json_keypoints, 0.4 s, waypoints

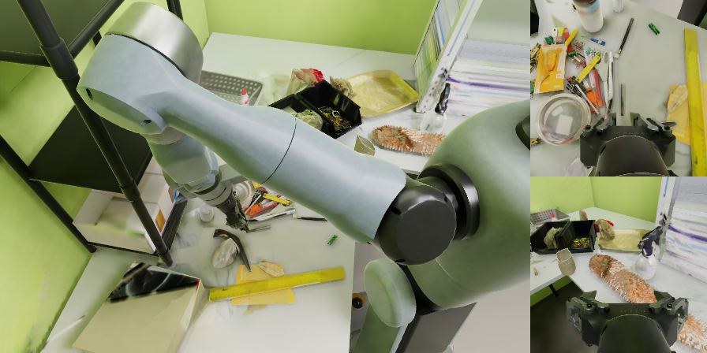R 300 -321 128, 78 24 -57, 27 -96 -4, 103. L 285 360 45, -1 -31 -95, -100 4 -1, 26. Camera -179 441 875, 58 -17 -80, -28 -96 0
{"right": {"points": [206.1, -350.7, 196.8, 283.2, -262.2, 130.4, 317.0, -380.6, 126.0]}, "left": {"points": [285.7, 397.5, 159.5, 262.0, 361.2, 45.2, 307.6, 359.5, 45.5]}}

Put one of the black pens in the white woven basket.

{"left": {"points": [286.5, 388.2, 125.3, 265.7, 352.1, 11.0, 305.0, 350.2, 11.2]}}
